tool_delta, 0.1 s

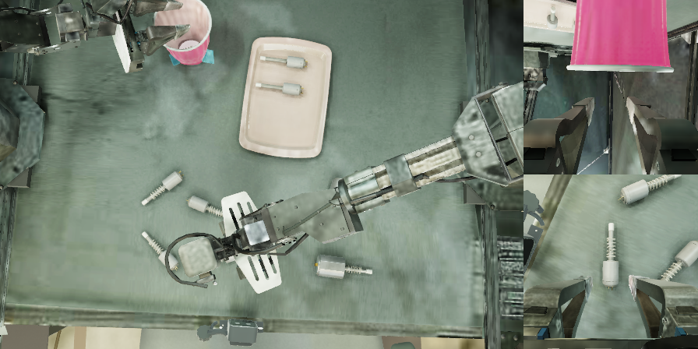R -40 884 36, -31 94 -13, -37 1 93, 40. L -129 775 403, 91 30 29, -30 1 95, 34. Camera 930, 0 98 19, 100 0 0

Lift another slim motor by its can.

R496501527500500500499 L500500500500500500501
